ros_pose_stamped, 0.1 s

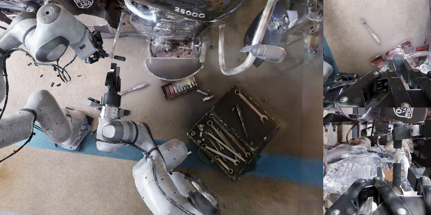R 293 62 410, 95 30 2, -5 8 100, 47. L 323 136 418, 8 -21 -97, 99 14 5, 19. Camera 76 -234 1447, 13 5 -99, 38 -93 0
right_pose: {position: {x: 0.2927, y: 0.0619, z: 0.4097}, orientation: {x: 0.388, y: 0.582, z: 0.555, w: 0.450}}
right_gripper: {position: 0.0474}
left_pose: {position: {x: 0.3225, y: 0.1361, z: 0.4176}, orientation: {x: 0.655, y: 0.747, z: -0.053, w: 0.102}}
left_gripper: {position: 0.0188}

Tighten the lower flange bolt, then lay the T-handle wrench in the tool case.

right_pose: {position: {x: 0.2939, y: 0.0562, z: 0.4136}, orientation: {x: 0.378, y: 0.584, z: 0.548, w: 0.465}}
left_pose: {position: {x: 0.3229, y: 0.1360, z: 0.4177}, orientation: {x: 0.655, y: 0.747, z: -0.053, w: 0.102}}
left_gripper: {position: 0.0000}
